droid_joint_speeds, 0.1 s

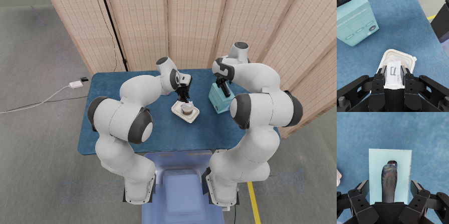R joints -6 7 2 -123 0 130 -70, 559 -289 208, 2 1 -100, 36 -93 0, 76. L joints -18 0 -7 -133 -37 132 62, 439 -39 218, -11 -44 -89, -96 28 -2, 27. Camera -187 41 1179, 48 3 -88, 2 -100 -2

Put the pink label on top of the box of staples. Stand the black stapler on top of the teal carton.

[0.00, -0.10, 0.00, 0.13, -0.01, -0.23, 0.01, 0.00, 0.16, -0.22, 0.11, 0.00, 0.08, -0.30, 0.11, 0.25]
